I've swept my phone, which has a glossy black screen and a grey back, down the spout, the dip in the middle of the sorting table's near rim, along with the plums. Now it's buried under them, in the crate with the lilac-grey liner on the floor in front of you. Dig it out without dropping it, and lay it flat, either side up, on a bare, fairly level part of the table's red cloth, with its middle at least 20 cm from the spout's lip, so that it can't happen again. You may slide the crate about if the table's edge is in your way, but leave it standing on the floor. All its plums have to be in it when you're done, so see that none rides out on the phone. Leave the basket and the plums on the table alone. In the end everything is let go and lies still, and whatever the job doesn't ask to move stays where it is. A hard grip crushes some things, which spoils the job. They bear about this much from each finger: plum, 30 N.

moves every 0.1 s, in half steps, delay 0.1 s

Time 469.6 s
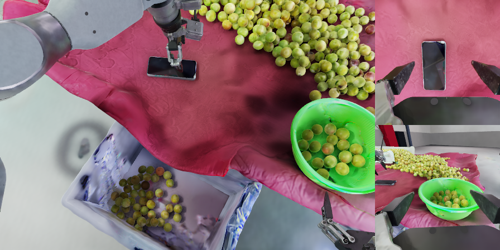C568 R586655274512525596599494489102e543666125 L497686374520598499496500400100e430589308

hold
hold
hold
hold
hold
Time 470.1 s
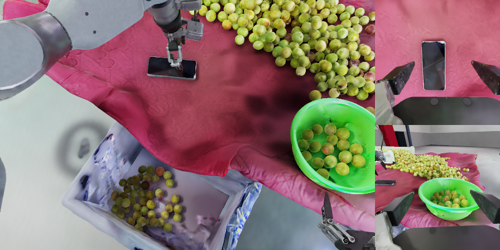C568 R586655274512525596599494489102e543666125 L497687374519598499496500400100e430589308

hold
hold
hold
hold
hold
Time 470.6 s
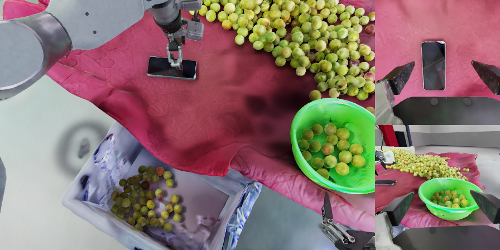C568 R586655274512525596599494489102e543666125 L497687374519598499496500400100e430589308

done
